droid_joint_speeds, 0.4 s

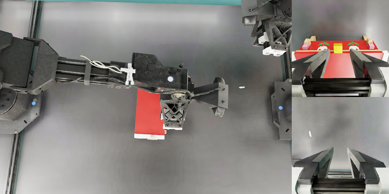R joints -48 -22 39 10 66 -52, 173 -271 152, 0 20 -98, 100 0 0, 24. L joints -2 32 -23 0 81 0, -18 -41 116, 0 0 -100, -100 3 0, 34. Camera -173 14 812, 25 2 -97, 3 -100 -1

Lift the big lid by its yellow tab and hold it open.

[0.00, 0.00, 0.00, 0.00, 0.00, -0.01, 0.59, 0.00, 0.00, 0.01, 0.00, -0.02, 0.00, 0.44]
